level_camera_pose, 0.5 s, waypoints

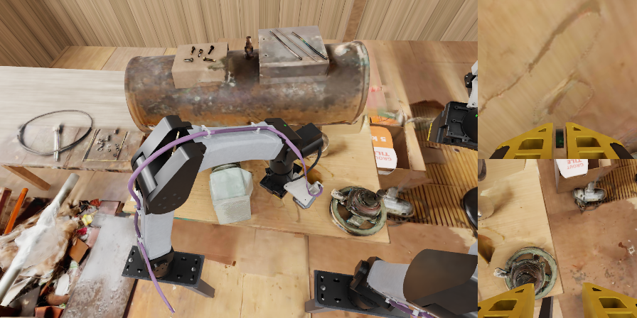R 376 397 294, 16 90 41, 94 -1 -34, 29. L 74 639 312, 8 100 -2, -65 4 -76, 4. Camera 694, -6 83 55, 100 7 0
R594599323516590541594499466029 L519660328508600498435504424004

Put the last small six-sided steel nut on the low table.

R594599323515590541594499466029 L520651329513599501435509424000
